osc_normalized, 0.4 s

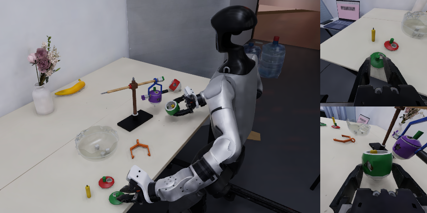R 244 -20 62, 67 69 -28, 74 -62 26, 60. L 155 452 38, 87 28 -40, 32 -95 1, 26. Camera -264 889 718, 46 -72 -52, -84 -54 0

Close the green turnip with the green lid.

[0.000, 0.000, 0.000, 0.000, 0.000, 0.000, -0.06, 0.069, 0.013, -0.036, 0.009, 0.003, 0.005, 0.37]
